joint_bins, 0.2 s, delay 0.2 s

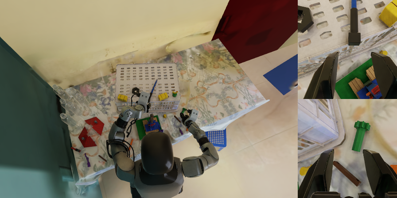R joints -28 -45 26 16 90 14 -11, 349 -216 58, 77 13 -63, -25 -84 -48, 36. L joints -74 32 -25 9 -99 72 55, 380 36 216, 61 -28 -74, -41 -91 1, 41. Camera -43 47 1163, 43 -3 -90, -6 -100 0

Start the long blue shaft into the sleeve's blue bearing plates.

125 133 127 128 131 128 108 108 128 128 128 128 128 128 128 129
